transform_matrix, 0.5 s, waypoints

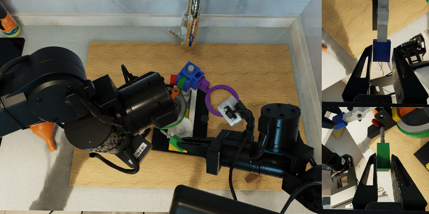R 314 44 198, 2 93 -38, 66 -29 -69, 15. L 281 153 243, 16 -6 -99, -39 -92 -1, 21. Camera 194 62 706, 34 10 -93, 27 -96 0
right matrix: 0.747 0.664 0.017 0.314 0.238 -0.292 0.926 0.044 0.620 -0.688 -0.376 0.198; gripper: 0.015
left matrix: 0.908 -0.387 0.161 0.281 -0.383 -0.922 -0.056 0.153 0.170 -0.011 -0.985 0.243; gripper: 0.021

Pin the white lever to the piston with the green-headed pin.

right matrix: 0.744 0.668 0.032 0.315 0.232 -0.303 0.924 0.049 0.627 -0.680 -0.380 0.200; gripper: 0.000
left matrix: 0.908 -0.385 0.168 0.282 -0.379 -0.923 -0.065 0.152 0.180 -0.005 -0.984 0.246; gripper: 0.009
